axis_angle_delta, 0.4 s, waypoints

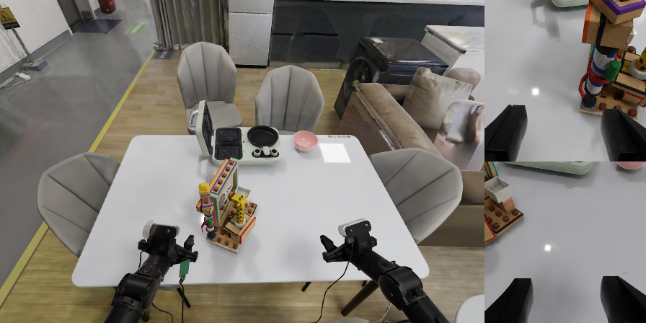R 238 -217 223, 78 23 -58, 28 -96 0, 48. L 242 238 225, 80 -16 -58, -21 -98 -3, 53. Camera -74 79 875, 69 -4 -73, -3 -100 2

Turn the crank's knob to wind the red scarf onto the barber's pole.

done
